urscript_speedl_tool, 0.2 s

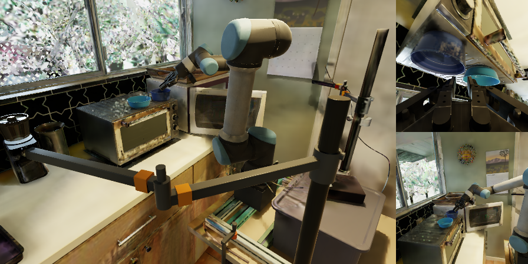R -182 301 1217, -79 61 -7, 19 12 -97, 22. Camera 642, 0 42 91, 100 0 0

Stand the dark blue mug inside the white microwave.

speedl(in_tool([0.016, 0.001, 0.028, 0.00, 0.00, 0.00]), a=5)
rq_move(190)
